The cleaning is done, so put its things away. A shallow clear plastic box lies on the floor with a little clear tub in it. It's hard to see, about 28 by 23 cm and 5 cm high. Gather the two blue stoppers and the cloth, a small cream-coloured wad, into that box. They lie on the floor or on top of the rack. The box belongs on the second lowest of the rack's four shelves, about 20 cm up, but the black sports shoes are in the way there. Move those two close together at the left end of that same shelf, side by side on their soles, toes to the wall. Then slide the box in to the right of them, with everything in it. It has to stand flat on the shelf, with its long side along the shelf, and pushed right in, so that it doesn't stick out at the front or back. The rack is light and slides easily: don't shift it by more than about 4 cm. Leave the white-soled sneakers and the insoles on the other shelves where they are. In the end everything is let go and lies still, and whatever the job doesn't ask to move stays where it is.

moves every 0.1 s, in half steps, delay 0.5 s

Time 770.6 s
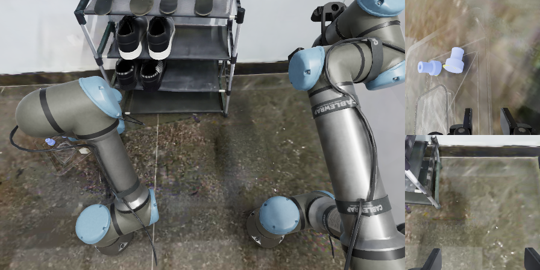C557 R585628396498588547600499506088 L352743412431572491557561555034

L500502498500500500466
L500502498498500500480
L500492498498500500486
L500482498498500500486
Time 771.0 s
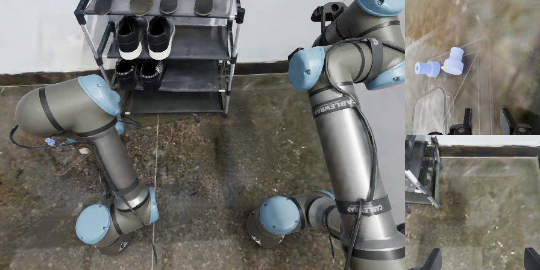C557 R585628396498588547600499506088 L350745411431572491557561555034

L500464498500500502486
L498452500498500504490
L514434493496508506490
L531424484496516506490
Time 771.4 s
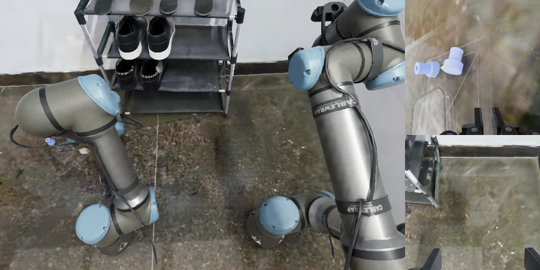C557 R585628396498588547600499506088 L350745411431572490557562554014

L566420466498530504490
L585422457500538502490
L599424450500546500490
L597424450500546500490
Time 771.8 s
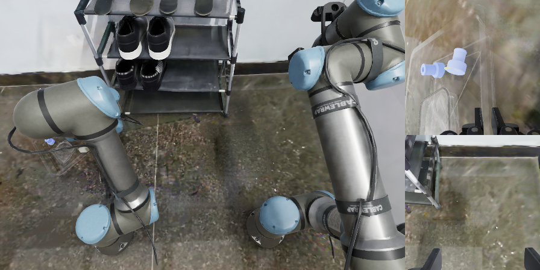C557 R585628396498588547600499506088 L350739411430571490556563553014

L597426450500546500490
L597426450502544500490
L599426450502546500490
L600426448500546500490
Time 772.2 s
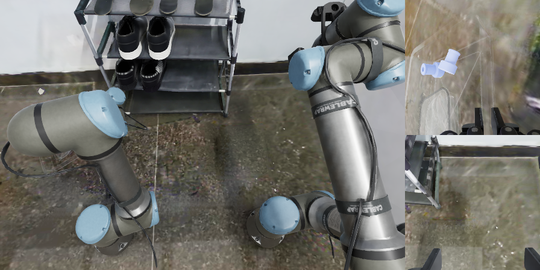C557 R585628396498588547600499506088 L364724404428570504566565539014

L600428448500546500490
L600428448500544500490
L599428450500546500490
L599426450500546500490
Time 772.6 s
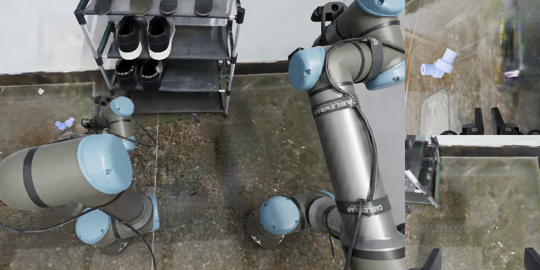C557 R585628396498588547600499506088 L380712396432570522573565521014

L600428448500546500490
L600428448502544500490
L600426448502546500490
L600426448502546500490
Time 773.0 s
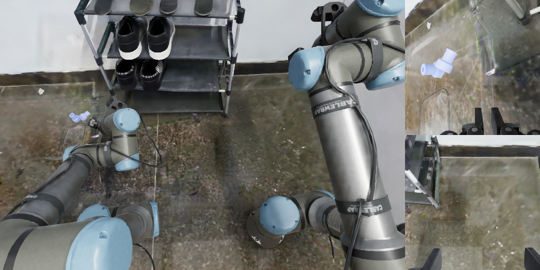C557 R585628396498588547600499506088 L398699387441570541576565499014

L602424449500546500490
L602426449500546500490
L602424449500546500490
L600426448502546500490
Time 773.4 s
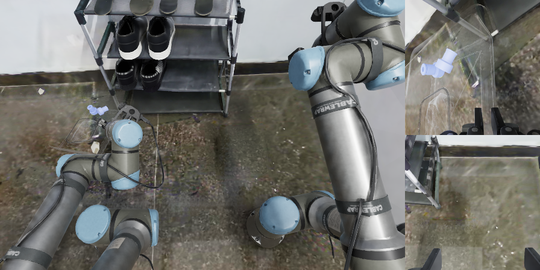C557 R585628396498588547600499506088 L418685376457570558572565475014

L600426448502544500490
L600428446502544500490
L564452466500528500490
L527478486500512500490
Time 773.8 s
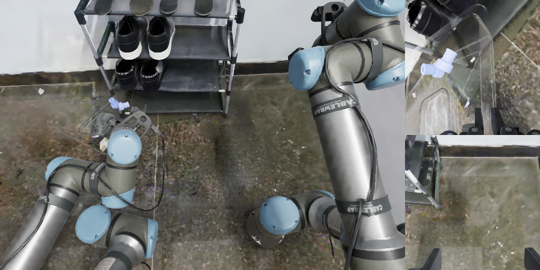C557 R585628396498588547600499506088 L434673368473570566564564458014

hold
hold
hold
hold
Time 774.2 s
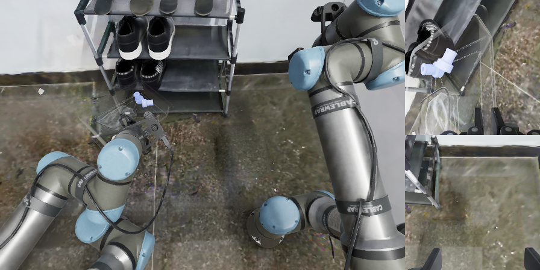C557 R585628396498588547600499506088 L454659358494569572548565441014

L508504507500504500490
L529520522496512500490
L559546546492524501490
L584570566490536501490
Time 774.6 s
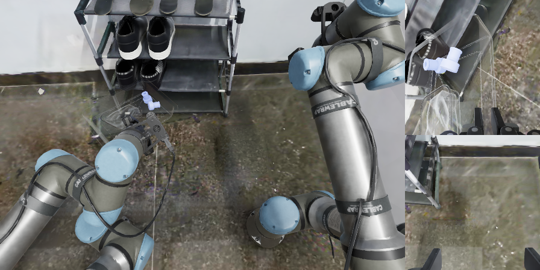C557 R585628396498588547600499506088 L454659358494570572548565441014

L599584579492546501490
L603590583494552500490
L601592581498554498490
L591588572502554498490
L578580559506552496490
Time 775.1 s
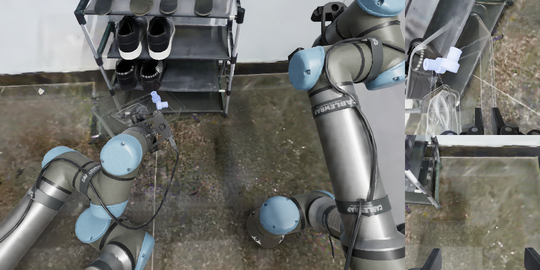C557 R585628396498588547600499506088 L463665365503572569540563433014

L563566544506544498490
L544550529506534496490
L527530516506522498490
L510514507504510498490
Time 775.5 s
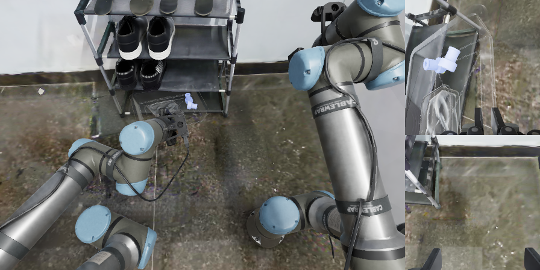C557 R585628396498588547600499506088 L481681379526573563516561423014

L504504502
hold
hold
hold
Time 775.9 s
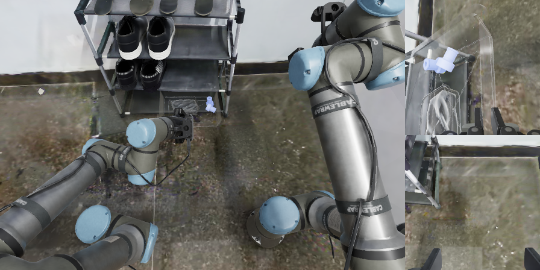C557 R585628396498588547600499506088 L490691386542570558499565424014

hold
L501496514
L507490553
L513482609
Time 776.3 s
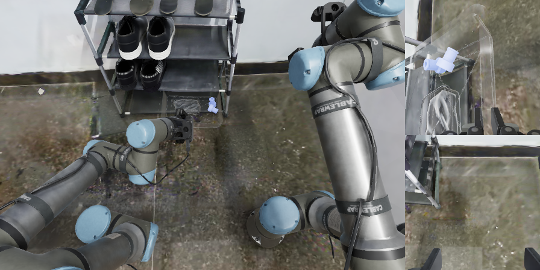C557 R585628396498588547600499506088 L491691386542569558498565424014

L518484659
L514494691
L509510701
L502524691
L498532658
L495526604
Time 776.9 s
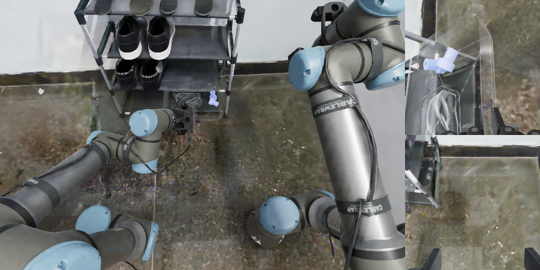C557 R585628396498588547600499506088 L492689398542569558498565424014

L497514548
L499502512
hold
hold
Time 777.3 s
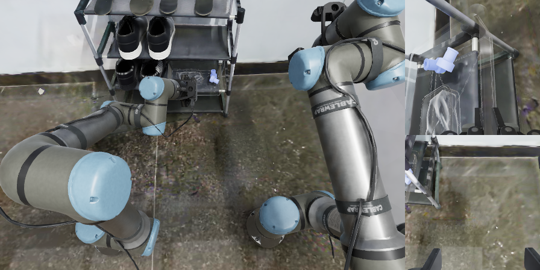C557 R585628396498588547600499506088 L494691433542569558498565424014

hold
L501502512
L501506522
L500508532
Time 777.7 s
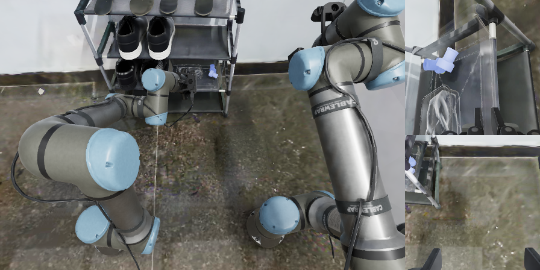C557 R585628396498588547600499506088 L493693442542569558498565424014

L500508532
L500508534
L500508526
L499506516
L499504508
L500502506500500500520
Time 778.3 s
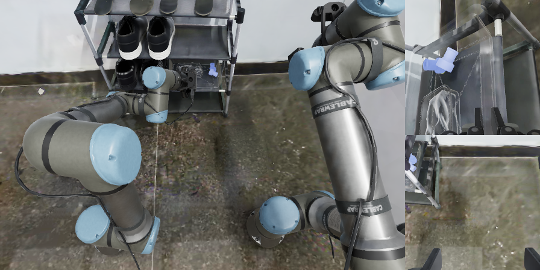C557 R585628396498588547600499506088 L493694446542569558498565424014

L500502504500500500520
L500502502500500500520
L500502500500500500514
L501496492
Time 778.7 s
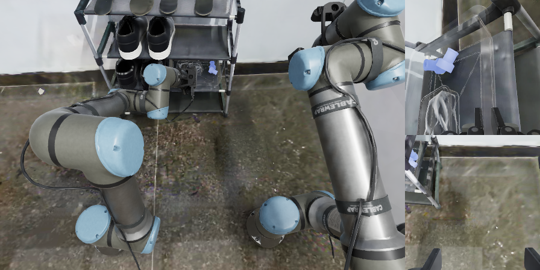C557 R585628396498588547600499506088 L493695451542569558498565424014

L501490484
L500474462
L500464446
L499446420
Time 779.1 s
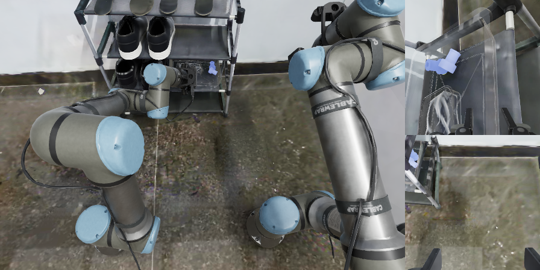C557 R585628396498588547600499506088 L493695451542569559498565424033

L498440406
L499432394
L499432394
L500456432
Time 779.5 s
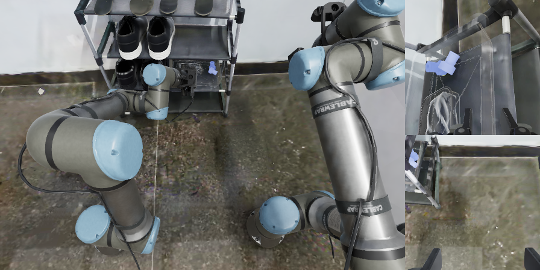C557 R585628396498588547600499506088 L493692446542569558498565424034

L500482470
hold
hold
hold
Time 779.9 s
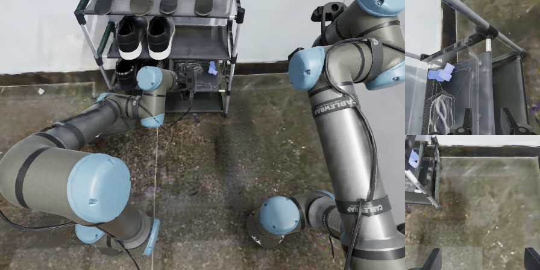C557 R585628396498588547600499506088 L493680428542569558498565424034

hold
hold
hold
hold
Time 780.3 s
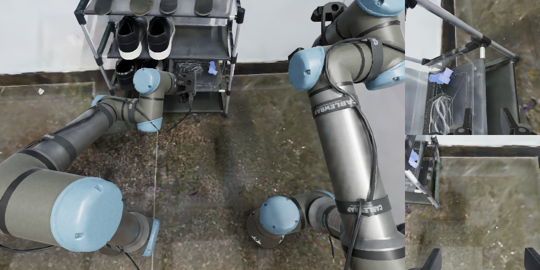C557 R585628396498588547600499506088 L493678424542569559498565424034

hold
hold
hold
hold
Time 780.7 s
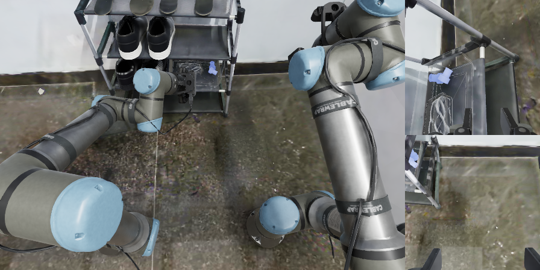C557 R585628396498588547600499506088 L493678424542569558498565424034

hold
hold
hold
hold
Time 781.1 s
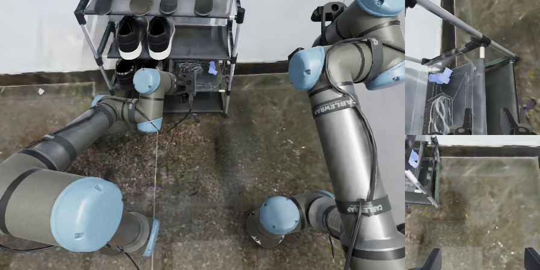C557 R585628396498588547600499506088 L493678424542569558498565424034

done
